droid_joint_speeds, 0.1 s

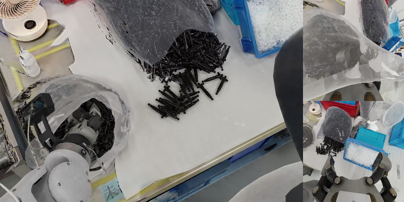R joints -60 -23 102 -123 -14 12 80, 450 -333 259, 75 24 -62, 31 -95 1, 121. L joints 136 29 -116 -126 -54 7 18, 448 171 87, 70 -48 -53, -8 -79 61, 16. Camera 91 210 843, 38 -20 -90, -47 -88 0

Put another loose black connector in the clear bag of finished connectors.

[0.00, 0.00, 0.00, 0.00, 0.00, 0.00, 0.00, 0.00, -0.54, -0.43, 0.26, -0.27, -0.06, 0.37, -0.49, 0.86]
